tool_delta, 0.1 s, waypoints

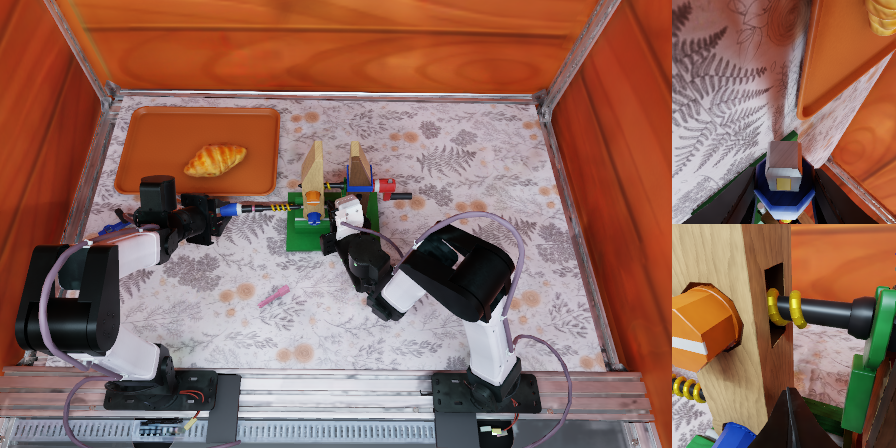R 11 847 500, -39 8 92, 92 2 39, 0. L -215 886 509, 49 61 62, -5 -69 72, 27. Camera 957, 2 88 48, 100 -3 0

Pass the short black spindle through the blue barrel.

R500500500500500499500 L498499501500500500473
